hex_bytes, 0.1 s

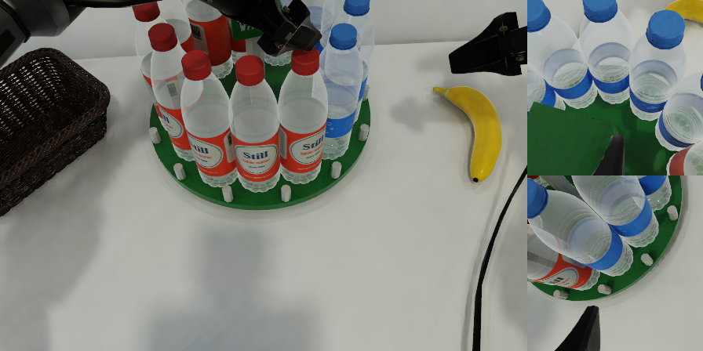R 231 336 359, -53 73 43, 83 34 44, 100. L 12 306 403, 57 72 39, 52 6 -85, 84. Camera 587, -3 84 54, 100 4 0

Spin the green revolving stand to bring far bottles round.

8008008008008008000008017DB8058218097E8280
